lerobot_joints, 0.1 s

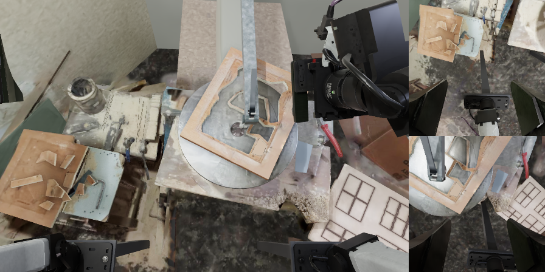R joints 22 80 85 -66 8 13, 284 -211 244, 50 5 -87, 13 -99 2, 76. L joints 10 85 109 -88 5 9, 269 349 319, 46 0 -89, 0 -100 0, 87. Camera 55 1 738, 32 0 -95, 1 -100 0
{"right_j1.pos": 22.2, "right_j2.pos": 80.2, "right_j3.pos": 85.3, "right_j4.pos": -66.4, "right_j5.pos": 8.2, "right_j6.pos": 12.7, "right_grip.pos": 88, "left_j1.pos": 10.2, "left_j2.pos": 84.8, "left_j3.pos": 109.4, "left_j4.pos": -87.8, "left_j5.pos": 4.6, "left_j6.pos": 8.8, "left_grip.pos": 100}

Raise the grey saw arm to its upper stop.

{"right_j1.pos": 34.6, "right_j2.pos": 84.3, "right_j3.pos": 79.1, "right_j4.pos": -50.7, "right_j5.pos": 20.7, "right_j6.pos": 27.5, "right_grip.pos": 87, "left_j1.pos": 10.2, "left_j2.pos": 84.8, "left_j3.pos": 109.4, "left_j4.pos": -87.8, "left_j5.pos": 4.6, "left_j6.pos": 8.8, "left_grip.pos": 100}
